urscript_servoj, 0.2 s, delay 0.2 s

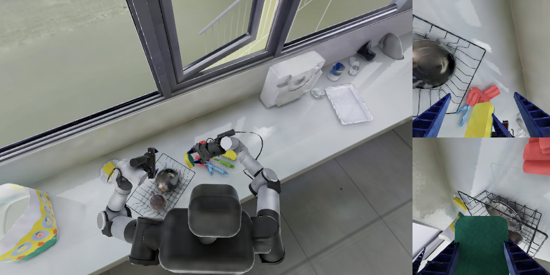R joints -64 -24 44 -59 -105 61 -36, 424 113 155, -3 81 -58, -56 -50 -67, 57. L joints -17 49 15 -135 57 104 -31, 377 287 237, 50 -8 -87, 87 -1 50, 94. Camera -9 -16 1326, 44 3 -90, 2 -100 -2
servoj([-1.1131, -0.4195, 0.7743, -1.0329, -1.8355, 1.0695, -0.6201]) # right
rq_move(113) # right
servoj([-0.2945, 0.8611, 0.2614, -2.3535, 0.9981, 1.8233, -0.5440]) # left
rq_move(22) # left

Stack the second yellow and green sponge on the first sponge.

servoj([-1.1906, -0.1566, 0.6362, -0.5750, -2.0050, 1.0412, -0.6486]) # right
rq_move(142) # right
servoj([-0.3999, 0.8055, 0.2199, -2.4023, 1.0898, 1.7570, -0.8458]) # left
rq_move(10) # left
